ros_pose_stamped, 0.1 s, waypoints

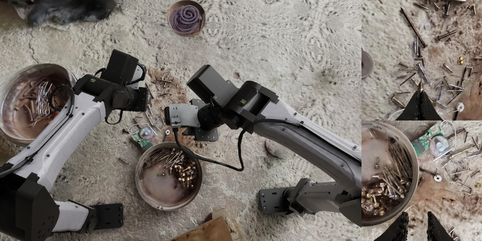R 215 1 151, -6 51 -86, 100 0 -7, 20. L 328 129 88, 21 -23 -95, -24 -95 18, 3. Camera 85 27 794, 24 -2 -97, -9 -100 0
right_pose: {position: {x: 0.2147, y: 0.0006, z: 0.1511}, orientation: {x: -0.688, y: -0.675, z: -0.160, w: 0.212}}
right_gripper: {position: 0.0198}
left_pose: {position: {x: 0.3285, y: 0.1286, z: 0.0884}, orientation: {x: 0.981, y: -0.111, z: 0.119, w: 0.104}}
left_gripper: {position: 0.0026}

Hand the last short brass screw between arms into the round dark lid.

right_pose: {position: {x: 0.2375, y: 0.0039, z: 0.1596}, orientation: {x: -0.631, y: -0.688, z: -0.220, w: 0.283}}
right_gripper: {position: 0.0202}
left_pose: {position: {x: 0.3344, y: 0.1069, z: 0.1044}, orientation: {x: 0.939, y: -0.227, z: 0.204, w: 0.161}}
left_gripper: {position: 0.0000}
